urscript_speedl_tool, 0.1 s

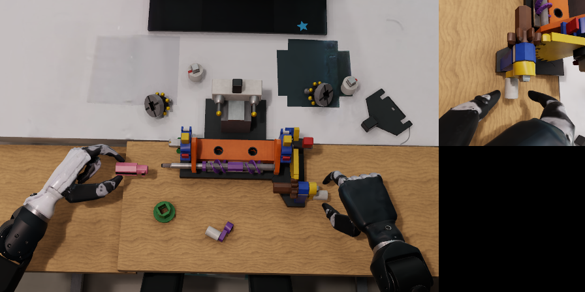R 193 1070 300, -49 81 31, 2 -34 94, 34, tips 10 91 163, 11 147 178, -5 100 117, -19 108 113, -38 117 111. L -180 1050 343, 96 29 4, 9 -41 91, 22, tips 10 104 158, 11 153 161, 26 112 111, 34 109 111, 57 108 108. Camera 1117, 0 94 35, 100 0 0

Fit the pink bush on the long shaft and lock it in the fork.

speedl(in_tool([0.001, 0.004, 0.023, 0.00, 0.00, 0.00]), a=5) # right
rq_move(97) # right
set_thumb([0.000, 0.000, 0.000]) # right
set_index([0.000, 0.000, 0.000]) # right
set_middle([0.000, 0.000, 0.000]) # right
set_ring([0.000, 0.000, 0.000]) # right
set_little([0.000, 0.000, 0.000]) # right
speedl(in_tool([0.000, 0.000, 0.000, 0.00, 0.00, 0.00]), a=5) # left
rq_move(240) # left
set_thumb([0.000, 0.000, 0.000]) # left
set_index([0.000, 0.000, 0.000]) # left
set_middle([0.000, 0.000, 0.000]) # left
set_ring([0.000, 0.000, 0.000]) # left
set_little([0.000, 0.000, 0.000]) # left
